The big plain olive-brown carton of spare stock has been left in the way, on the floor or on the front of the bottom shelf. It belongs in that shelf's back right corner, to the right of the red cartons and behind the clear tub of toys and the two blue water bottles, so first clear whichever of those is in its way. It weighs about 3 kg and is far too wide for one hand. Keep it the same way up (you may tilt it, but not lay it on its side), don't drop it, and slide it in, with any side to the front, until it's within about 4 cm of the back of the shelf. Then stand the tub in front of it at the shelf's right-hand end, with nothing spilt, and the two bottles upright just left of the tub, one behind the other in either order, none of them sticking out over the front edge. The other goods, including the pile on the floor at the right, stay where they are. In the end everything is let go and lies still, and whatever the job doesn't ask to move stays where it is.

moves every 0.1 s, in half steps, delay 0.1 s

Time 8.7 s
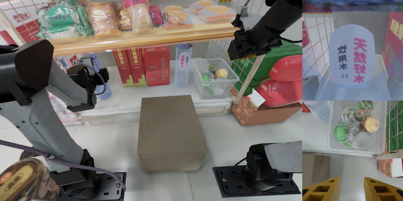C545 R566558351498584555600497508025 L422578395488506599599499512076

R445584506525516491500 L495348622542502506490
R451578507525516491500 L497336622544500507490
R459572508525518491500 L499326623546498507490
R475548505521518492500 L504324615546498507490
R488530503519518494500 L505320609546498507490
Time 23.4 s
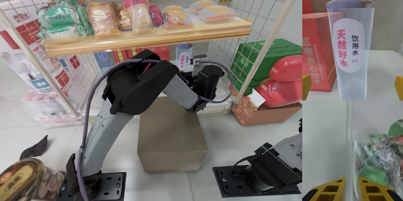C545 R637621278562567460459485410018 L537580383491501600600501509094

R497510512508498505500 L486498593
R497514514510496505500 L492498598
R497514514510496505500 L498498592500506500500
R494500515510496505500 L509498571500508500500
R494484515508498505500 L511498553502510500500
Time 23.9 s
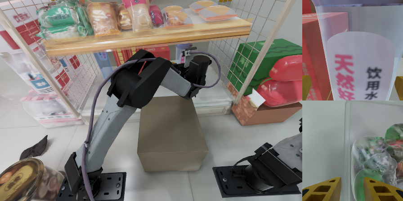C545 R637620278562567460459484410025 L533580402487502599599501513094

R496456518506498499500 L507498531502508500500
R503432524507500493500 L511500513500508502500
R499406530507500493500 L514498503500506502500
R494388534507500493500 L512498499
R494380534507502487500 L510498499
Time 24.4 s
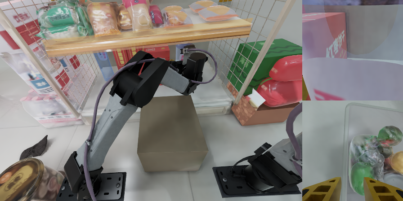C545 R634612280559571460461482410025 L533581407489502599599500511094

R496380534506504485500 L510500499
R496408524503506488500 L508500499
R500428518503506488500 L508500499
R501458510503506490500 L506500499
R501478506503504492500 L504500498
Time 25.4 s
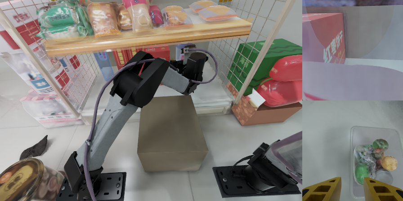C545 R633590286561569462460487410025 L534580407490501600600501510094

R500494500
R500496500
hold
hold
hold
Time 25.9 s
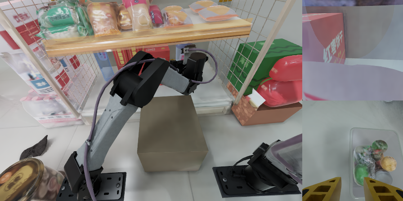C545 R633589286562568462459487410025 L534580407490501600600501510094

hold
R500500502500500500540 L500500500500500500467
R500500502500500500540 L500500500500500500467
R500500500500500500540 L498500500500500500483
R500500500500500502530 L496500500500498500484
R500500500500500502518 L498500500500498500485
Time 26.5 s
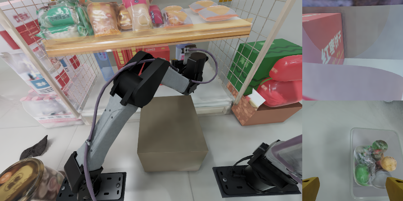C545 R632589286562568462459487410083 L534580407492502600600501508077

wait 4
L498466500507498493490
L498432500511498487490
L497388492516498482490
L494346483523498474490
L492348465521498474490
L490352445521498476490
L486358424521500476490
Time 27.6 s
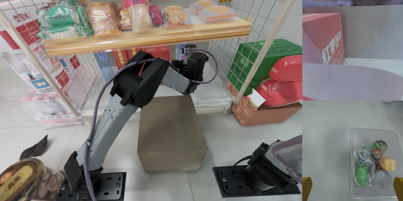C545 R633588286562568462459487410094 L534580407491502600600501509077

L483362414521500476490
L462364424519500476490
L438368437519500476490
L396372457521498476490
L364374472523498476490
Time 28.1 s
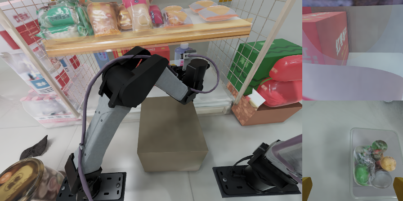C545 R633589286562568462459486410094 L529580392492503600600502508077

L338374489524498478490
L323376502524496478490
L323376502526498481490
L333374497528502483490
R491506509505498511500 L346376492530508483490
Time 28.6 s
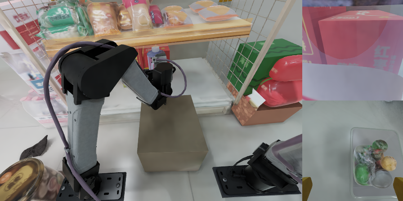C545 R632589286562568462459486410094 L496580391487504599599502513077

R482512518508496521500 L352374491532512485490
R458526540518492542500 L356372491535512488490
R436538558526492559500 L358370491537514490490
R412550573535494574500 L360370489539514494490
R397558582537498584500 L365368488539516496490
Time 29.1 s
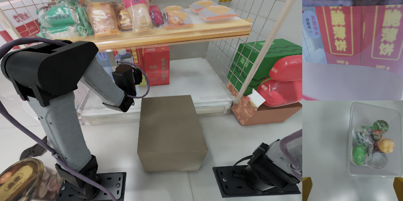C545 R624592289542584466467479408094 L459580391484506598599502516077

R383562584539502591500 L372366493540516500490
R374562585539504593500 L382366496540518502490
R366560585536506594500 L402362510542520506490
R363556584536508594500 L419358524541520508490
R359552580536508596500 L452354551541518508490
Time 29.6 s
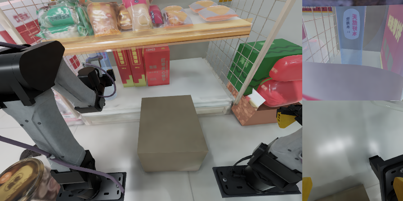C545 R605603301491597480478478405094 L429581391481507598598500519077

R351548575536508596500 L474350576543516511490
R341546562538506600500 L494350596543514511490
R335540557540506601500 L503354603541512508490
R336528547542510599500 L501358587541508508490
R337516541544512597500 L503356569541504508490
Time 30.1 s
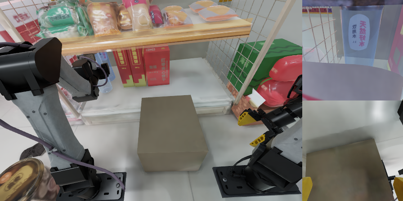C545 R580615313435576496486482403094 L420579405485506599599499515077

R340506532543514593500 L506366541541504508490
R347498524541516591500 L505374527541504508490
R373496523534510576500 L508406515532504505490
R401500526528504559500 L509438511522504504490
R438500534524498537500 L509468507512504503490
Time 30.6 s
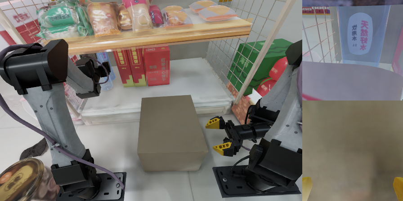C545 R547622316402520503495489401094 L418581414485504599599499515076

R464504534522496522500 L510500503502504500490
R482500522519500512500 L510498503
R489500509513504507500 L510494503
R492496497506506505500 L508494503
R492494495502504504500 L508494503
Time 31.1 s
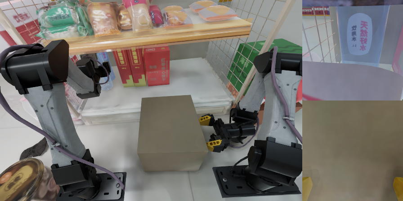C545 R541623321400508500500499400094 L419581414485504599599500515076

R493494493 L508494503
R493494493 L508494503
R493494493 L508494501
R494496495 L508494501
R496496496 L508496501
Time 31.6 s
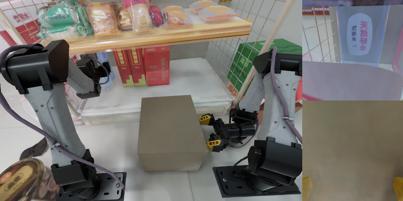C545 R541623321400507501499501400094 L419581414485503599599500515076

R496498496 L508496501
R498498496 L506496501
L506496501
L506496501
L506496501
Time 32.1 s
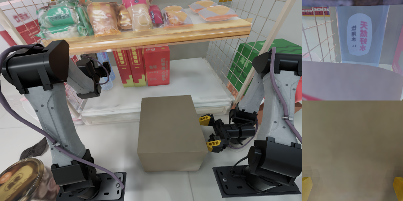C545 R540623321400506501498500400094 L419581414485503599599500515076

L506496501
L506496501
L506496501
L506496501
L504496500
L504496500
L504496500
L504496500502502500519
L504496500502502500519
L502500500500500500513
L486508497496494500500
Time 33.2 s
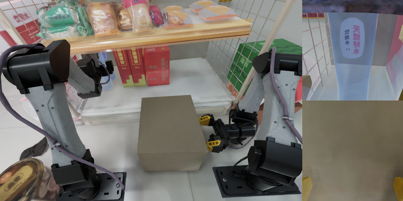C545 R540623321400506501498500400094 L421579414489501599599499511093

L484506496498494500500
L484506496498494502500
L484506496498494502500
L488506497
L490506497
L492506497
L496504477
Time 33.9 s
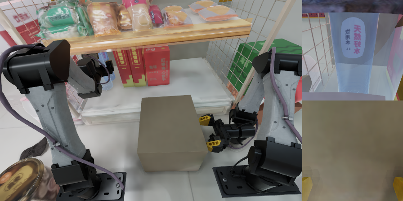C545 R540623321400506501498500400094 L421580414488501599599499512094

L501504456
L507500418
L511480395
L513468393502500496500
L514476401499502490500
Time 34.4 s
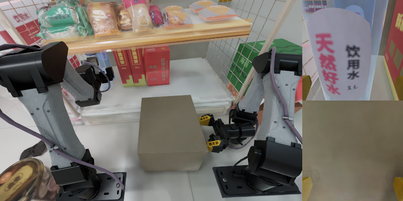C545 R540623321400506501498500400094 L423583402488505599599499512094

L519502414487508470500
L526526422477514453500
L541538420467520430500
L553540413463522416500
L564536408462522406500
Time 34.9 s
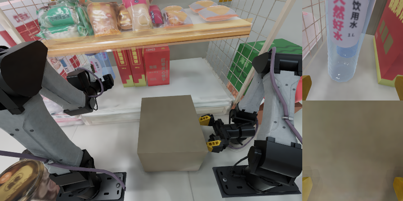C545 R540623321400506501499500400094 L427590384496528596597478510094

L570532407458522401500
L574536405452520400500
L578536404448520400500
L580536406446518402500
L580536408442516403500
